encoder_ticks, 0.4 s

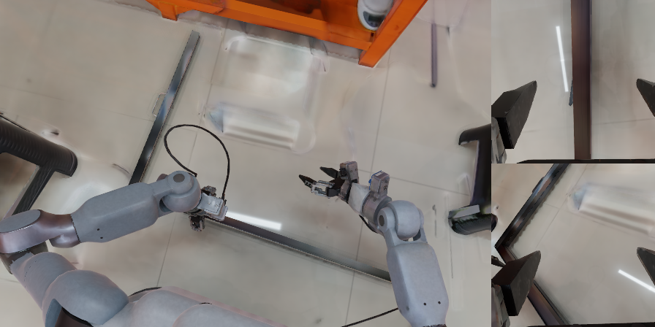R joints -40 41 -12 87 57 -37 -30, 483 -110 257, 28 73 -62, 62 -63 -47, 85. L joints 51 -45 21 -107 24 42 61, 294 125 142, 3 -22 -98, -100 -1 -2, 85. Camera 146 51 1551, 22 2 -97, 33 -94 6
1588,2515,1907,3042,2699,1632,1708,85,2624,1537,2282,835,2324,2531,2741,85

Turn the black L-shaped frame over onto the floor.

1636,2487,1831,3042,2750,1658,1718,85,2644,1507,2254,830,2398,2527,2807,84
